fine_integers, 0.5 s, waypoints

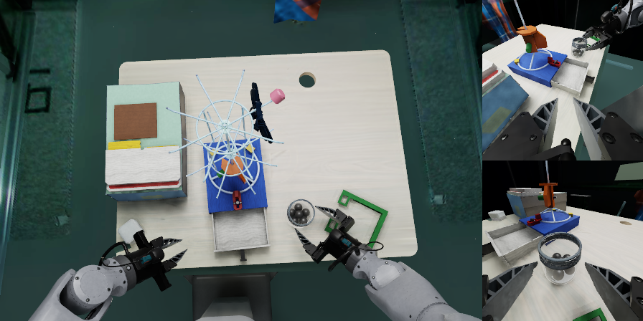R 250 -218 47, 66 60 -45, 68 -73 0, 78. L 193 106 117, 35 -66 -67, -89 -46 -1, 24. Camera 149 -38 1163, 23 -1 -97, -5 -100 0
25015,-21819,4660,-22305,-8736,-13708,7807,19285,10606,11697,21744,-13189,9734,2404

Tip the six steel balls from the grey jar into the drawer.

27071,-19690,3164,-22286,-8754,-13697,7840,19271,10610,11670,21735,-13203,9742,2372
